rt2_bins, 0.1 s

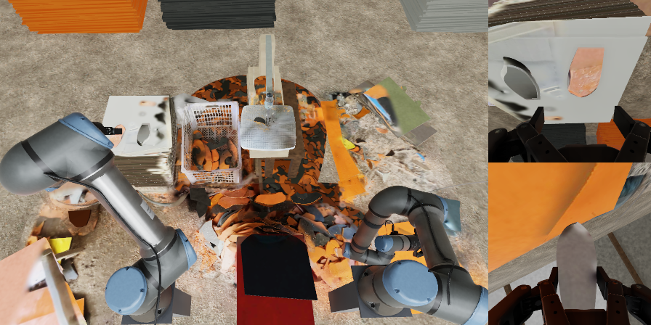R 249 -858 -415, 7 -93 -37, 89 -11 44, 52. L 691 651 20, 59 -6 -80, 11 99 0, 88. Camera -94 46 1073, 49 1 -87, -2 -100 -2

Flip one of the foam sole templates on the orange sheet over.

0 129 126 128 126 148 131 220 128 132 127 128 128 127 0
